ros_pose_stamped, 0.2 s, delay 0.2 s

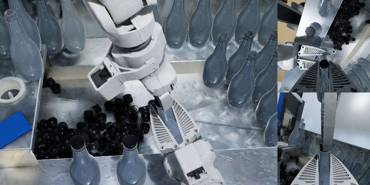R 496 -64 271, 96 30 -1, 28 -91 30, 35. L 480 -57 323, 18 -24 -96, 90 44 6, 28. Camera 20 17 981, 59 -3 -81, -6 -100 0
right_pose: {position: {x: 0.4955, y: -0.0637, z: 0.2707}, orientation: {x: 0.678, y: 0.211, z: 0.704, w: 0.002}}
right_gripper: {position: 0.0349}
left_pose: {position: {x: 0.4795, y: -0.0568, z: 0.3228}, orientation: {x: 0.528, y: 0.836, z: -0.054, w: 0.140}}
left_gripper: {position: 0.0277}

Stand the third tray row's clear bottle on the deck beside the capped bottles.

right_pose: {position: {x: 0.4952, y: -0.0650, z: 0.2689}, orientation: {x: 0.680, y: 0.210, z: 0.702, w: 0.004}}
right_gripper: {position: 0.0000}
left_pose: {position: {x: 0.4789, y: -0.0563, z: 0.3233}, orientation: {x: 0.529, y: 0.836, z: -0.053, w: 0.140}}
left_gripper: {position: 0.0497}
